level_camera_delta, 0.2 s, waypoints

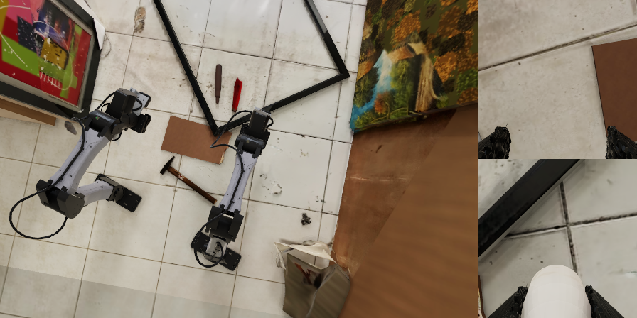R 63 1193 209, 12 93 34, 94 0 -34, 34. L -352 1148 258, 15 94 29, 90 0 -45, 58. Camera 1302, 0 100 9, 100 0 0

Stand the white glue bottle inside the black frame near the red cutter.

R434504537492493502466 L500500500500500500501
